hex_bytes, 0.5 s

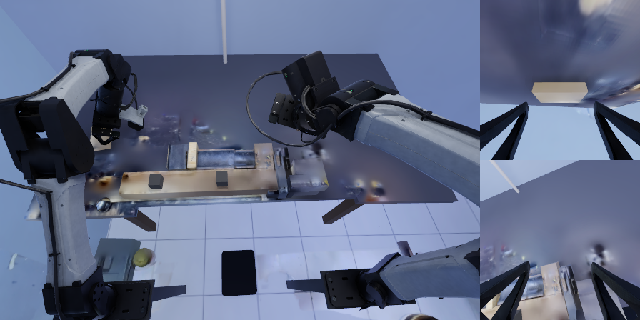R 149 435 371, 1 77 63, 96 17 -22, 91. L -408 563 419, -50 86 -11, 23 1 -97, 97. Camera 612, 2 87 49, 100 -2 0

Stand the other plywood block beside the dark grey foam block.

80080080080080080011382E80D8C080280380901B
